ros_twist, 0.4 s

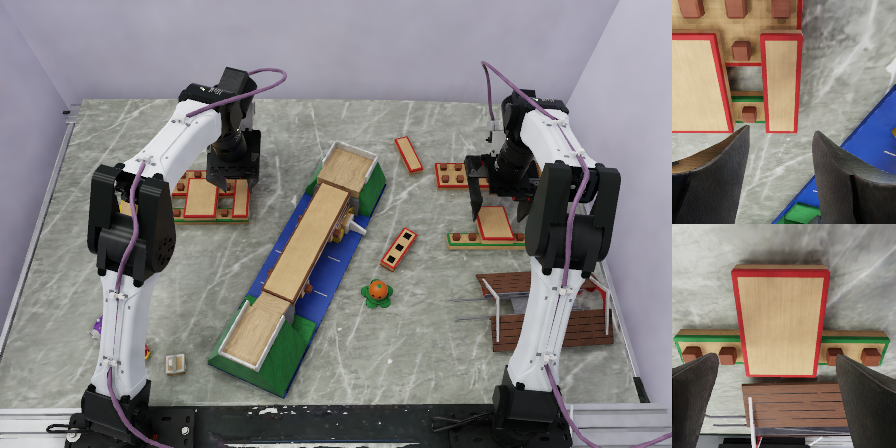R 400 -349 56, 2 0 -100, -2 -100 0, 86. L 451 161 82, 26 -2 -97, -1 -100 2, 46. Camera -189 9 974, 52 -4 -85, -2 -100 3

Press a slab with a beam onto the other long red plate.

right_twist: {linear: {x: 0.001, y: -0.003, z: -0.035}, angular: {x: 0.00, y: 0.00, z: 0.00}}
right_gripper: {position: 0.087}
left_twist: {linear: {x: 0.000, y: -0.002, z: -0.001}, angular: {x: 0.00, y: -0.01, z: -0.01}}
left_gripper: {position: 0.046}
